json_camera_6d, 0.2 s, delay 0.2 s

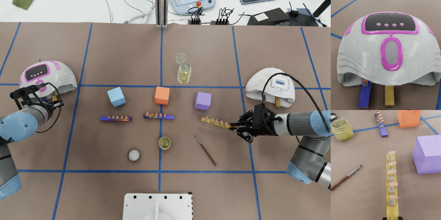R 290 72 768, -59 11 80, 28 -90 33, 17. L -490 -23 777, -27 -23 93, 90 -41 16, 35. Camera 796, 2 -35 -94
{"right": {"position": [0.290, 0.072, 0.768], "rotation": [-0.755, -0.421, -0.502, 0.280, -0.900, 0.334], "gripper": 0.017}, "left": {"position": [-0.490, -0.023, 0.777], "rotation": [-0.341, -0.884, -0.321, 0.899, -0.406, 0.163], "gripper": 0.035}}

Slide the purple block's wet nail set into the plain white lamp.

{"right": {"position": [0.371, 0.091, 0.752], "rotation": [-0.483, -0.802, -0.353, 0.788, -0.573, 0.224], "gripper": 0.000}, "left": {"position": [-0.496, -0.025, 0.781], "rotation": [-0.360, -0.876, -0.323, 0.888, -0.428, 0.171], "gripper": 0.034}}
